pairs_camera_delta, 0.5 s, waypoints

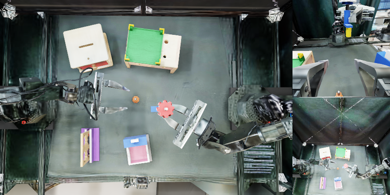R 48 33 606, -87 -50 3, -50 86 -6, 17. L -71 5 677, 97 13 19, -12 99 -5, 54. Camera 884, 2 -6 -100

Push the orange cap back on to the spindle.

R: position x=+0 y=+0 z=+0 grip=-17 | L: position x=-23 y=-2 z=+154 rotation rx=+1.6 ry=-19.4 rz=-1.0 grip=-5
